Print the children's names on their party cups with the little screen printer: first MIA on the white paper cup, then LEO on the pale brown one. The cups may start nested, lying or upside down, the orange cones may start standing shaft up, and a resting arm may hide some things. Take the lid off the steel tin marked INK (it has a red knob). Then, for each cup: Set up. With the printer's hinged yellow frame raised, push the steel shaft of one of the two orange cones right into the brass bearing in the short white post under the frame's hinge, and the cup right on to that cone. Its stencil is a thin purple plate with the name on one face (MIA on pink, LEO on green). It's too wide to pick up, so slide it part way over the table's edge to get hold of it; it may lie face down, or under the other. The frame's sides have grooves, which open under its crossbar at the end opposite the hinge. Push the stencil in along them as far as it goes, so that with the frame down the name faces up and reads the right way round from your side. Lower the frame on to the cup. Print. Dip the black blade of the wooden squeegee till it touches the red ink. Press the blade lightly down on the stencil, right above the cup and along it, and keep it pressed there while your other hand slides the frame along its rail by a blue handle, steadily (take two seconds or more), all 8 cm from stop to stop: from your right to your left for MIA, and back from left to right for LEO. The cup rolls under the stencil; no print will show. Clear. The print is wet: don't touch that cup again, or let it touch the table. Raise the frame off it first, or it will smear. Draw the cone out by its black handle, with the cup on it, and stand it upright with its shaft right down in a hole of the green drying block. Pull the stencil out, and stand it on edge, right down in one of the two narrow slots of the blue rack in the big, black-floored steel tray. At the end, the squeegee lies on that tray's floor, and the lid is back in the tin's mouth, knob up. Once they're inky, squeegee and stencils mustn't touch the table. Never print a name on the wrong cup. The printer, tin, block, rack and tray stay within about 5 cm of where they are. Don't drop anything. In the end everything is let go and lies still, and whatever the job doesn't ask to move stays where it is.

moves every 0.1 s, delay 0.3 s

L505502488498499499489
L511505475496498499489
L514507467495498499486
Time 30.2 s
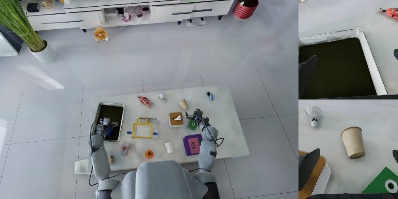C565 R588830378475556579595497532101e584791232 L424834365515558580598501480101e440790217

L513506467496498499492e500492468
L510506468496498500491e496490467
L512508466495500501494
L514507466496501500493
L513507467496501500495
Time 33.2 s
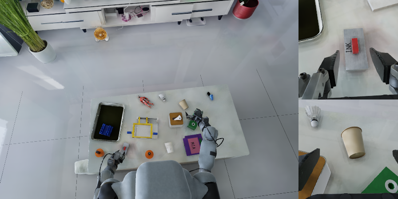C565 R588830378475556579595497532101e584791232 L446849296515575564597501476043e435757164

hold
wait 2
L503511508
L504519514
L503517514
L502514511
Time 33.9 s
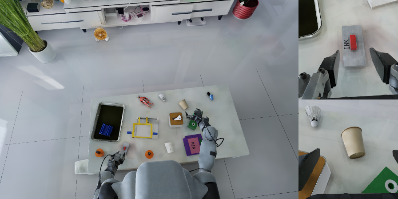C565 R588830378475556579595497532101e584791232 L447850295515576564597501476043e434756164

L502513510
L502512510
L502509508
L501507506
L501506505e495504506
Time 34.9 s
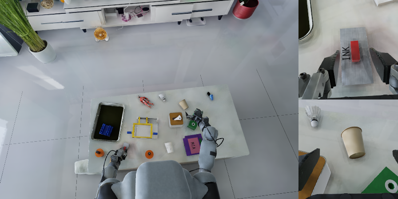C565 R588830378475556579595497532101e584791232 L449861303515576564597501476043e433765172

L500501502501500500460
L500501500500500500468
L500500500500500500489
L500500500500500500489
L500500500500500500489
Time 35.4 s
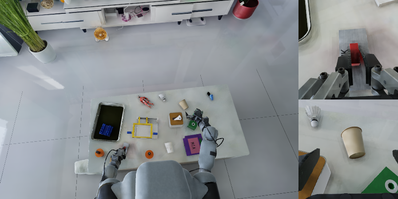C565 R588830378475556579595497532101e584791232 L449862304515575564597501476012e433766174

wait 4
L500489500
L500478500
L506477497
L513483493
L521496486
L527503483
L529508480
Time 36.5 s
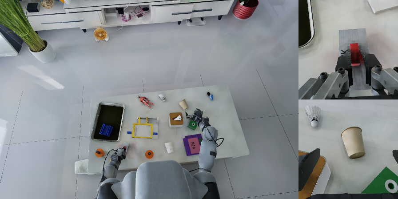C565 R588830378475556579595497532101e584791232 L450856303515575564597501476012e433764171

L529508480e504491491
L528508481e501491493
L526507482
L518506487
L512509492
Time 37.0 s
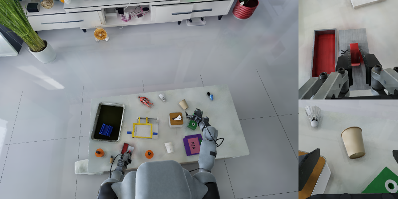C565 R588830378475556579595497532101e584791232 L462857295515575565597502476012e438760166

L507512495e494502503
L506512496e491503505
L505510497
L503506499
L501506500
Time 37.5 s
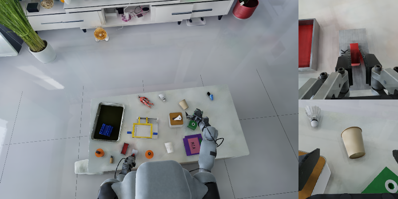C565 R588830378475556579595497532101e584791232 L469862290515575564597501476012e438759165

L500506501
L500508501e492503505
L500508501e491504506
L500505501
L500502501
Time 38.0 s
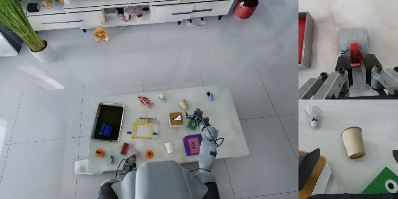C565 R588830378475556579595497532101e584791232 L470865289515575564597501476012e437760166

hold
hold
hold
hold
R489497492503497496491 L500500500500500500516
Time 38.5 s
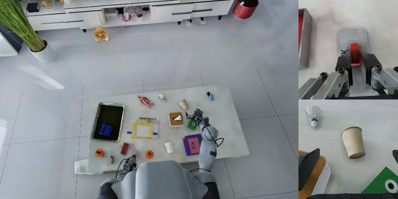C565 R588830378475556579595497532101e584791230 L470867289515575564597501476012e435760167

R478494485506494493491 L500500500500500500516
R470494479507492491488 L498491492500500500514
R470493479507492491493e513492468 L496481484
R470494479507492491493e518489469 L495476479
R470496477507491491495 L494475480
R469498477507491491494 L496485488
R471498478507492490500 L498494495
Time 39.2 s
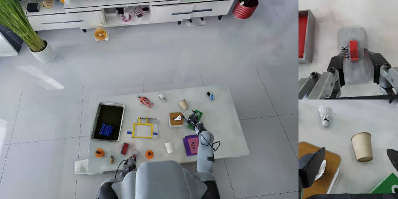C565 R576827370473550582588479541087e585789219 L469862284516575564597501475027e434756164

R470499478508491490494e517487478
R469500477508490491500e521485480
R471504476507490490495
R470505476508490490500
R471505477508489490495
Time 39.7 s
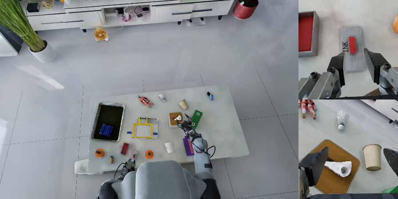C565 R563826361470544585577460549080e590784208 L468858281516575564597501475027e432750161

R472508476508489490500e515489490
R473507477509488490494e516489492
R473511475508488490500
R475513475508488490495
R475513475508488491500
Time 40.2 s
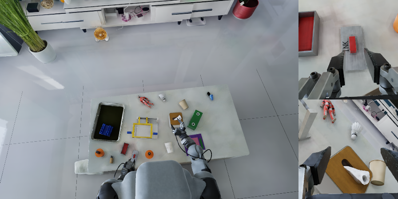C565 R549828350462537585558439553073e596779202 L468858281515575564597501476027e432750161

R476514475507488491494
R476514475507488491500
R476513474508487491493
R477513474508487491495
R487510484505492495500
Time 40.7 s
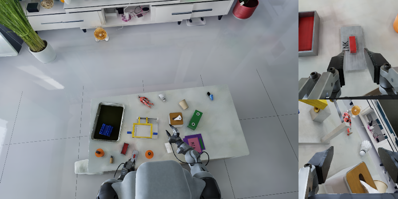C565 R537833338450532580534422552066e600776200 L468858281515575564597501476027e432750161

R489509486504493496494
R488509486506492495495
R487509485505492495500
R492507490503495497500
R494504493503495498490
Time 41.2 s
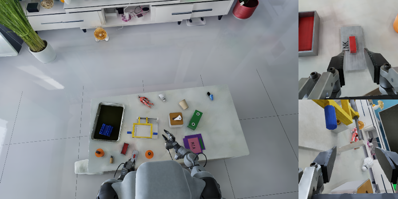C565 R527838328439529574514412546056e604774200 L468858281515575564597501476027e432750161

R494505493503495497490
R495506494503496497493
R495505494503496498500
R496505495502496498500
R496504495502496498500
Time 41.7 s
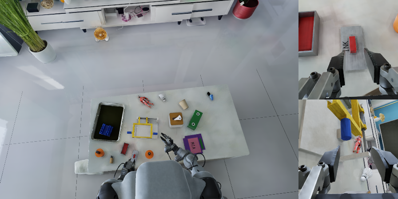C565 R524841325435528570506409542047e606774202 L468858281515575564597501476027e432750161

R495503495503496498500
R497504496502498499500
R499503498
hold
hold
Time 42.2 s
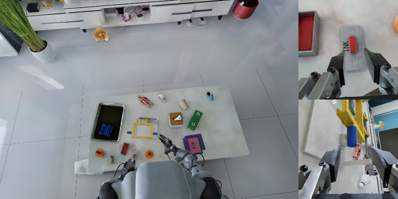C565 R522842322431527567501407538046e606774204 L468858281515575564597501476027e432750161

hold
R492503506
R483506512
R480506516500500500493
R482507516500499500493
R485507516500500500488
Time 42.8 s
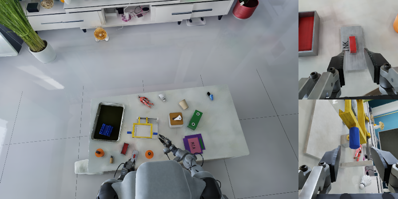C565 R520843323431527567500407538046e605775205 L468858281515575564597501476027e432750161

R485507516500500500492
R490504509500500499479
R497502503500500499482
R500501499500500500488
hold
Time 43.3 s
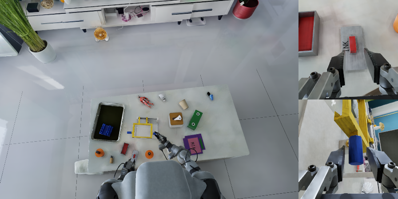C565 R512846331431527567501407537032e599781211 L468858281515575564597501476027e432750161

hold
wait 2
R500491500494500500500
R500482500489500500500
R500468504486499501500
R499462508484499501500
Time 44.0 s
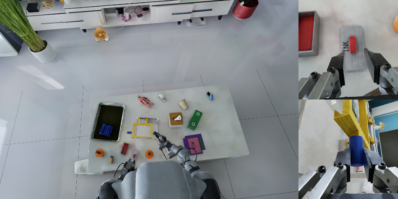C565 R511847331431528567500408539020e599782212 L468858281515575564597501476027e432750161

R499458514484500501500
R499456518485500502500
R500457524485500502500
R501460528485500501500
R501463532485501500500
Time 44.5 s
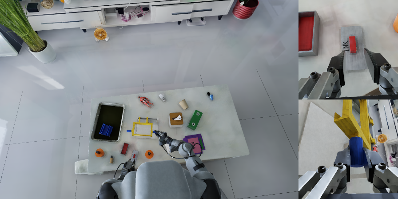C565 R511835332430547554501425566020e601781214 L468858281515575564597501476027e432750161

R502467534485501500500
R502471536484501501500
R502476537483501501500
R503482539483501501500
R503486537484501501500
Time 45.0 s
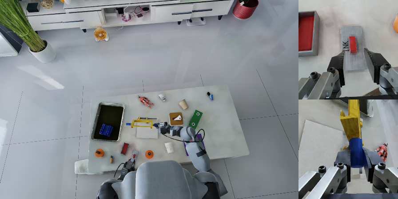C565 R511820343430561536502450587019e600785235 L468858281515575564597501476027e432750161

R502492526490501500500
R502495522492501500500e508485536
R501498518491500500500e511482536
R504498521491500499500
R503499517492501500500
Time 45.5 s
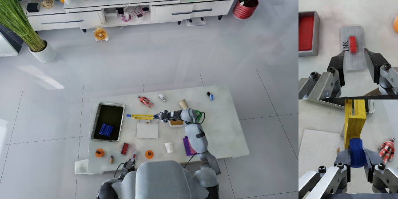C565 R512813357428567520503475597019e596784261 L468858281515575564597501476027e432750161

R503499512496501500500e508488517
R502499509497501500500e512486515
R503500509496500499500
R503500511496500500500
R502500510496501500500
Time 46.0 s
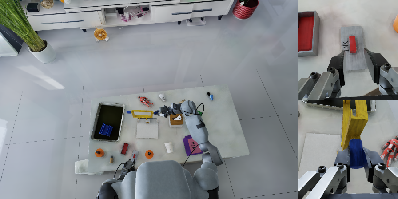C565 R512813363428568511503487599019e599778274 L468858281515575564597501476027e432750161

R502500510496501500500e507486516
R501499509496501500500e510484516
R504500507
R503499504
R503499503
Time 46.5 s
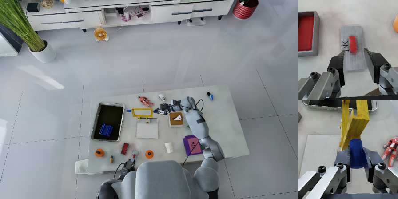C565 R512813367428569506503494600019e601773280 L468858281515575564597501476027e432750161

R502499502
R502499502
R502499502
R502499502
R502499502
R502499502
R501499502
R501499502
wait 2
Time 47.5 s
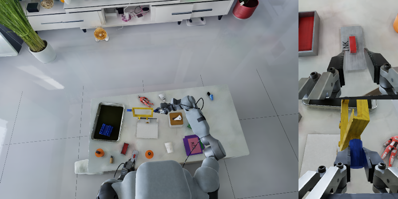C565 R513813368428569506503495600019e602771282 L468858281515575564597501476027e432750161

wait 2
R500499501501500500517 L510488500503506498507
R500499500501500500517 L520477501507511497507
R499499498500499500513 L515482500505509498505
R507492496499499500506e515489502 L517481498505509497505
R516484495e524483502 L522474500507512495500
R523480496 L526470499508514495506
R519479494 L525469500508514496500
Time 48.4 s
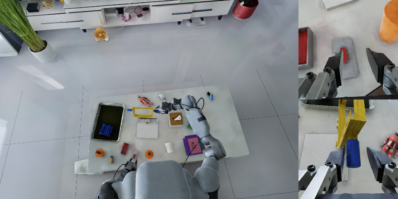C565 R514811369428569506504495600036e604770282 L474850282527569567593500463034e426746161

R510487494 L523472500508513496506
R502496496e511490501 L520476500507511496500
R496501494e510490502 L516482499505509497500
R499503495 L510489499503505498500
R498502495 L508491499502504499507
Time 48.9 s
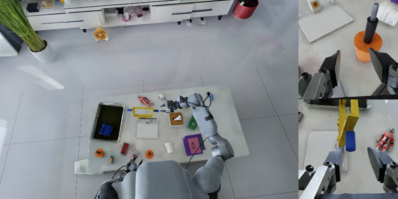C565 R522803369428569507504494600038e612764283 L486835282547557568582499443043e417741164

R497501495 L509490499502505499507
R497501496e506493502 L509489500503505498505
R498501497e507491502 L507492500503504498500
R500502497 L506494500502503499500
R499502497 L505495500501503499500
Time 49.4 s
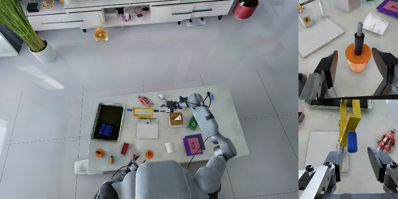C565 R522804368428569507504495600038e614761283 L490830281554552566578500437049e413740165

R499502497 L506493500502503499500
R499501497 L506493501502503499500e500501500
R499501497e505493502 L505495500
R499501497e505493502 L501497502
R500502498
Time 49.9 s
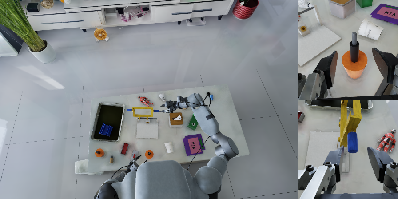C565 R522804368428569507504494600038e616759284 L493827281558549565574500433050e412740166

R498501497
R498501497
R498501497
R498501497
R498501497
R499501498
R499501498
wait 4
L508506508
L514511515
L513510513
L510509511
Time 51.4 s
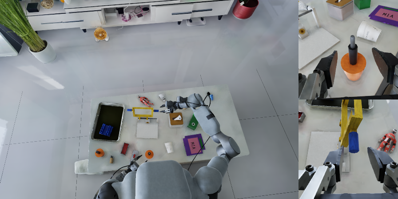C565 R522804368428569506504495600038e617758284 L494827282559549564573500432050e412741167

L510509509
L510507509
L507506505
L506505504
L505505504
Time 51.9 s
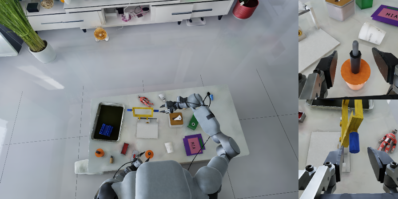C565 R522804368428569506503495600038e617758284 L499831288559549564574500432050e416751170

L506504504
L505505504
L505505503
L504504503
L503503501500501500460
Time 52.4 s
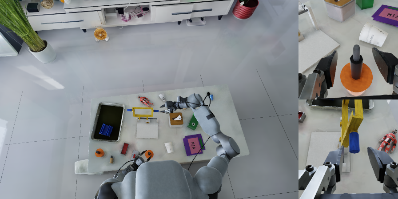C565 R522804368428569506503495600038e617758284 L502833291559548564574500432050e419755171

L502502499500501500460
L501501499500500500461
L501501499500500500480
L500501499500500500491
L500500499500500500491
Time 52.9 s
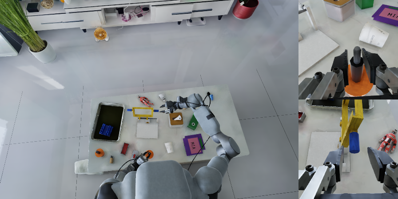C565 R522804368428569506503495600038e618758283 L503834292559548564573500432010e419756172

L500500499500500500491
L500501498
L500501498
L500500499
L500500499
R501501487499501505500 L500486499
R501501474498503509500 L500472499
R505505468497504510505 L501465504497501497491
R502502467498505510505 L502469508493501493491
R502503468498506510505 L501473515491502490491
R501503466498506510500 L500476520490502489491
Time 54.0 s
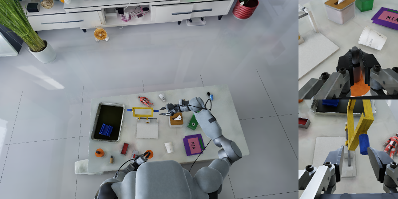C565 R522804361423563506506497600038e620760277 L503828291560549563573498432010e418755172

R501503467497506509500 L498478524490502489491
R501502466497506509500 L499477525490502489491
R501501467497506510500 L499479526490503489491
R501502466497507509500 L500480526490503489491
R501501467497507509500 L500482526489502489491
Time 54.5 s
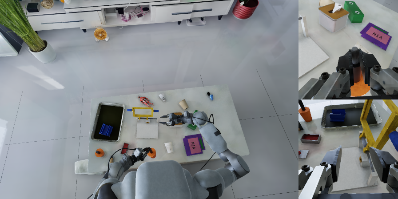C565 R521805345413548513516504599044e627763257 L505816298571548551568470433010e415760180

R500500465496507509500e504498457 L501481525489502489491e487516540
R501500466496507509500e502497457 L503482525489502489491e483512542
R499499467496507510500 L503485522489503490491
R500499467496508509500 L502492513494502494491
R500499467495508509500 L498501505e477488517
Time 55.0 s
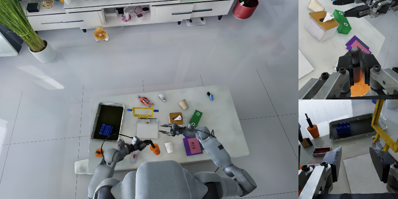C565 R521805329408533521527513596044e631761236 L506805309583541538556443440010e412770196

R500500479497504505500 L500503499e478485510
R500501483497504504505 L499503498
R500499484498505505505 L501502498
R499501479497505506500 L500501500e484488509
R500501489499503503500 Le479484512
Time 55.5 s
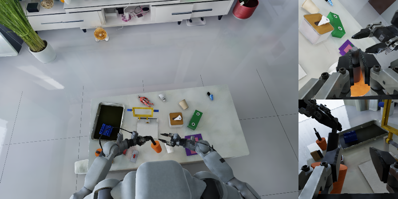C565 R521804315407522530534523591044e631758219 L507802314587537533550434443010e402768208

R501501492499503502500 L499503498
R501501492499503502500 L500503498
R500502490498503502500 Le485487510
R500501493499503502500 Le481483513
R500500494500502502500e495501489 L499503499
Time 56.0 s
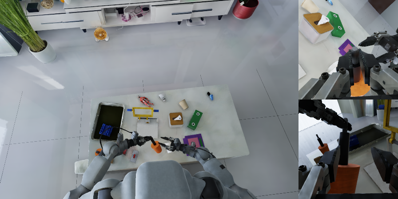C565 R520804308408516535538528588048e630756212 L507802314587538533550434443010e397764211

R501501494499502502500 L501502499
R501502494 Le489489509
R501502495499502501500 Le487486510
L499502498
L500501498
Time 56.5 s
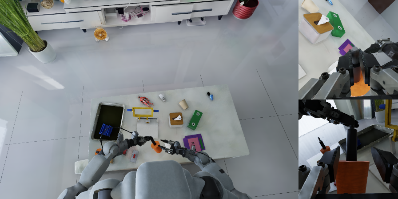C565 R520805303408514538540532586048e629755207 L507802314587537533550434444010e392759215

R501499502
R501499502
hold
hold
hold
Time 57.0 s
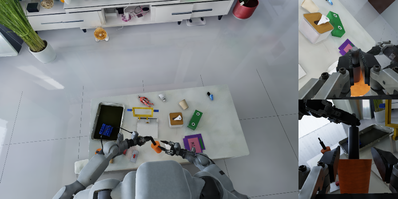C565 R520805302409513539541533585048e628755205 L507802314587538533550435443010e390757217

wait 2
R488502504
R479504507
R480502506
R485503506499499500500
R486504505
R487504505
R491504503
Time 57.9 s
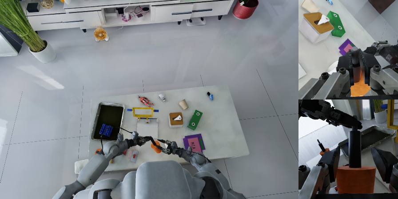C565 R513806305409513539541533585048e625760207 L507802314587538533550435443010e390756217

R493504503
R494504503
R493503503
R493504503
R493503503
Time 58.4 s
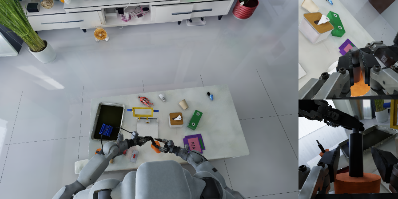C565 R509806307409513538541534585048e622764209 L507802314587538533550435443010e390756217

R495504502
R498503501500500499460
R499503500500500499460
R500502500500500499462
R500501500500500500480
